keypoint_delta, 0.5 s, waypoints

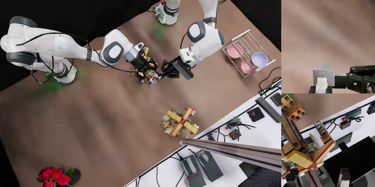R 77 915 311, 69 50 -52, 72 -50 48, 60. L 113 867 304, -69 67 -27, -70 -51 50, 13. Camera 1329, 0 97 23, 100 0 0

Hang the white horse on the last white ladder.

R500500500488507491513491508 L500500500509505494492493506
